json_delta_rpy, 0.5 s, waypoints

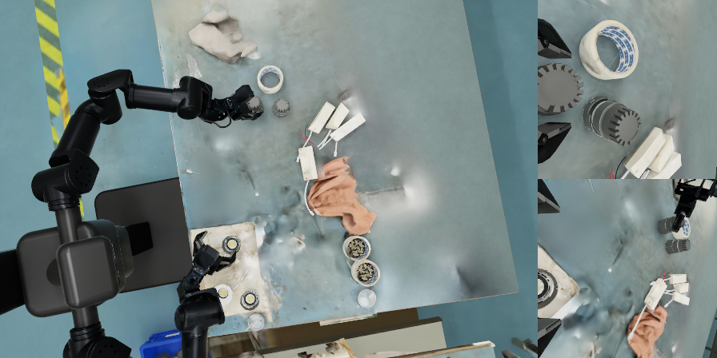R 349 -31 185, 50 50 -71, 71 -70 0, 106. L 551 432 62, 69 17 -70, 25 -97 1, 74. Camera 536 85 1464, 1 4 -100, 98 -20 0

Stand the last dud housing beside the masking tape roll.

{"right": {"position": {"x": -0.1, "y": 0.5, "z": -0.4}, "rotation": {"roll": 0.2, "pitch": -0.1, "yaw": -0.2}, "grip": 1.00}, "left": {"position": {"x": -2.2, "y": -0.6, "z": 42.0}, "rotation": {"roll": 0.2, "pitch": 0.4, "yaw": 0.3}, "grip": 1.00}}
